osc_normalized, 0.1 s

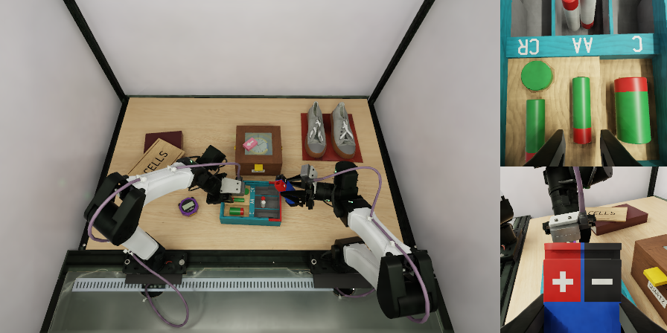R 197 -122 182, 20 96 -19, 97 -23 -10, 42. L 213 61 70, -4 -51 -86, -100 7 0, 27. Camera -179 -1 961, 50 -1 -86, 0 -100 1

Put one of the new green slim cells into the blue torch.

[0.000, 0.000, 0.000, 0.000, 0.000, 0.000, 1.00, 0.000, -0.011, -0.014, 0.000, 0.000, 0.000, 0.43]
